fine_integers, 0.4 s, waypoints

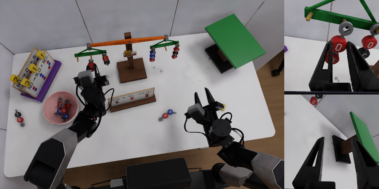R 303 -242 202, 99 -2 -16, 10 -71 69, 37. L 464 156 217, 99 6 -11, 7 -99 10, 23. Camera 84 16 944, 32 -5 -95, -15 -99 0
30337,-24231,20212,19254,7711,16239,3701,46386,15561,21692,23164,1926,20721,2321

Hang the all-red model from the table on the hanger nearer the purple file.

30337,-24234,20213,19259,7688,16244,3780,47272,15541,21363,23118,1951,20745,0
